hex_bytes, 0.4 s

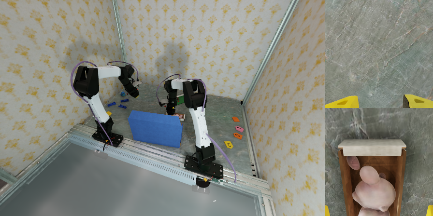R 69 649 751, -1 100 3, 19 -3 98, 73. L -207 561 831, 30 93 22, 61 0 -79, 32. Camera 710, 0 64 77, 100 0 0

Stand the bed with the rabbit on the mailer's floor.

8088058878077F3808358800800800800800800A55
